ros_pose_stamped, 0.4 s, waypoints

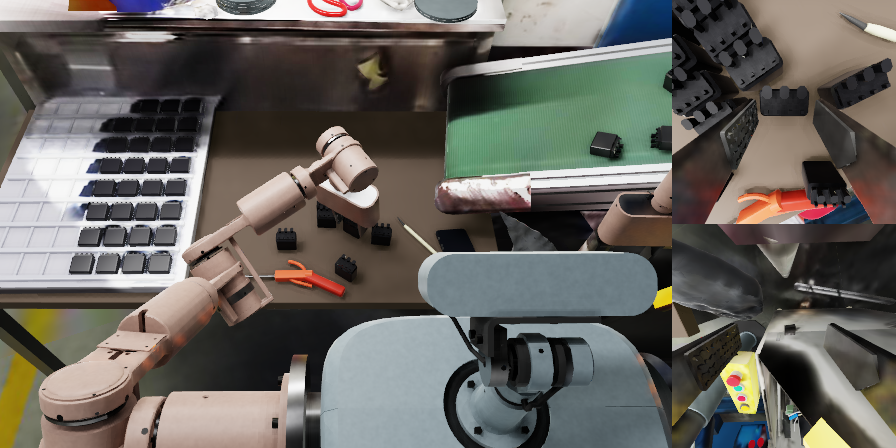R 425 -422 110, 1 -2 -100, -3 -100 2, 82. L 558 105 47, 17 -12 -98, -57 -82 0, 53. Camera -140 137 1041, 57 0 -82, 0 -100 0
right_pose: {position: {x: 0.4248, y: -0.4222, z: 0.1103}, orientation: {x: 1.000, y: -0.017, z: 0.004, w: 0.008}}
right_gripper: {position: 0.0819}
left_pose: {position: {x: 0.5580, y: 0.1052, z: 0.0469}, orientation: {x: 0.949, y: -0.298, z: 0.099, w: 0.033}}
left_gripper: {position: 0.0526}

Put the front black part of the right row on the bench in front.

right_pose: {position: {x: 0.4247, y: -0.4222, z: 0.1101}, orientation: {x: 1.000, y: -0.017, z: 0.004, w: 0.008}}
left_pose: {position: {x: 0.5607, y: 0.1030, z: 0.0318}, orientation: {x: 0.949, y: -0.299, z: 0.098, w: 0.031}}
left_gripper: {position: 0.0516}
